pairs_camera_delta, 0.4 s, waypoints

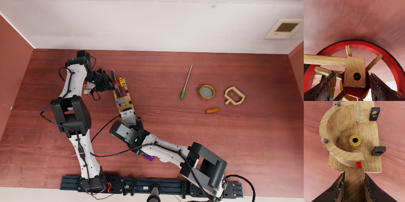R -105 103 874, -20 -29 93, 95 -30 12, 20. L -213 -85 952, 51 22 83, -35 -82 44, 43. Camera 934, -1 -38 -93

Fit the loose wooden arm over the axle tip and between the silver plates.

R: position x=-1 y=+0 z=+0 rotation rx=-0.3 ry=-0.5 rz=-0.9 grip=-20 | L: position x=-22 y=-10 z=-27 rotation rx=+3.4 ry=-1.5 rz=+2.7 grip=+1
